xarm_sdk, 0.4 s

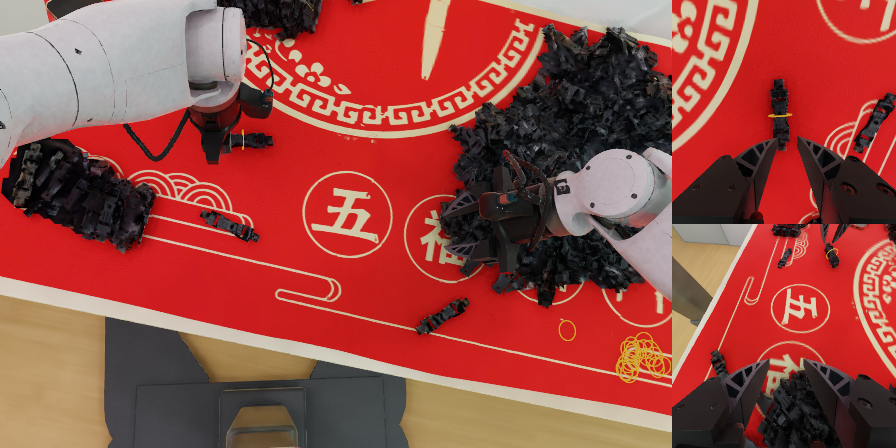R 327 -289 72, 2 55 -84, 100 -6 -1, 46. L 481 63 39, -1 -2 -100, -100 2 1, 35. Camera 139 -4 851, 25 -13 -96, -3 -99 12
right.set_servo_cartesian([326.7, -289.0, 72.4, -179.1, -33.3, 86.2])
right.set_gripper_position(492)
left.set_servo_cartesian([481.3, 62.7, 39.2, 179.7, -1.3, -90.9])
left.set_gripper_position(371)

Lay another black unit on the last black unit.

right.set_servo_cartesian([311.7, -307.8, 69.5, -179.1, -30.1, 85.9])
right.set_gripper_position(489)
left.set_servo_cartesian([475.5, 63.8, 49.3, 179.6, -2.5, -93.2])
left.set_gripper_position(386)
